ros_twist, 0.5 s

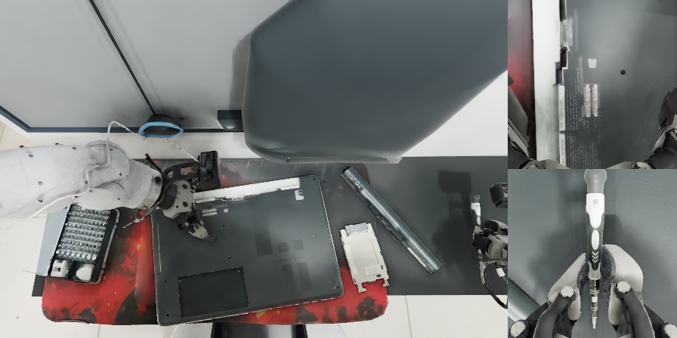R 299 -454 39, 51 -5 -86, -8 -100 1, 12. L 345 101 34, -8 -69 -72, -96 -14 24, 120. Camera 187 9 760, 33 1 -94, 0 -100 -1

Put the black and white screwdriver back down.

right_twist: {linear: {x: 0.001, y: -0.005, z: -0.024}, angular: {x: 0.00, y: 0.01, z: -0.02}}
right_gripper: {position: 0.000}
left_twist: {linear: {x: 0.000, y: 0.000, z: 0.000}, angular: {x: 0.00, y: 0.00, z: 0.00}}
left_gripper: {position: 0.120}
